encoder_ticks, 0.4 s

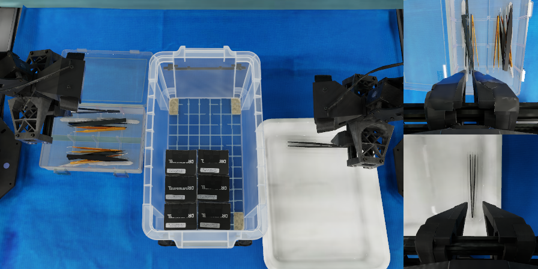R joints -17 -23 57 7 42 -20, 56 -237 82, 2 24 -97, 100 -3 1, 20. L joints 27 -28 58 -8 45 34, 87 250 102, 4 -30 -95, -100 3 -5, 7. Camera -163 -2 766, 30 2 -95, 2 -100 -1
1858,1791,2696,2122,2528,1824,20,2354,1727,2705,1959,2555,2431,7

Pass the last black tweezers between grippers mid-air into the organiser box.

1858,1815,2713,2118,2514,1821,20,2363,1735,2711,1954,2540,2432,0
